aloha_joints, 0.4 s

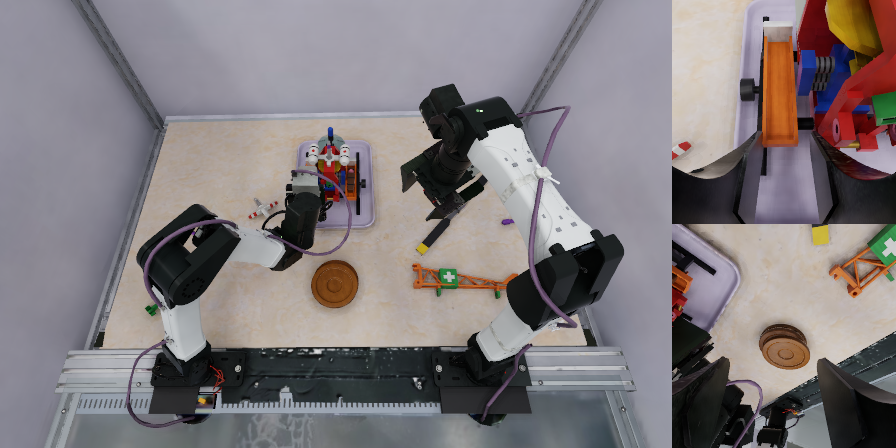R joints 19 95 101 -84 3 75, 295 -174 224, 19 2 -98, -81 -56 -17, 74. L joints -41 111 47 44 -37 -13, 414 70 64, 96 -4 -28, -4 -100 2, 38. Camera -114 -18 855, 49 2 -87, 0 -100 -2
[-0.721, 1.940, 0.825, 0.771, -0.653, -0.219, 0.44, 0.338, 1.655, 1.754, -1.469, 0.054, 1.307, 0.85]

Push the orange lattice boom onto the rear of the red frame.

[-0.765, 1.800, 0.765, 0.678, -0.714, -0.244, 0.43, 0.299, 1.523, 1.452, -1.371, 0.124, 1.501, 0.85]
